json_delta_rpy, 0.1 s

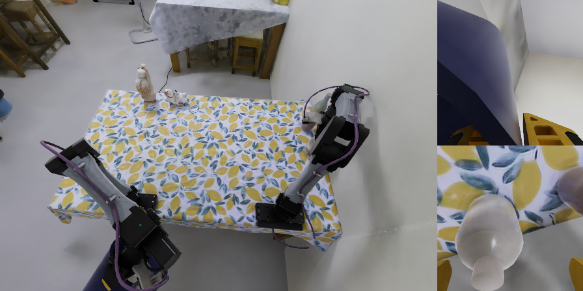R 347 -489 131, 7 -9 -99, 95 -29 9, 90. L -263 216 200, -75 52 -41, -35 21 91, 11. Camera -191 -48 842, 51 2 -86, 7 -100 2

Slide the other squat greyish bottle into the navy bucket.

{"left": {"rotation": {"roll": 0.2, "pitch": -0.2, "yaw": 0.1}, "grip": 0.00}}
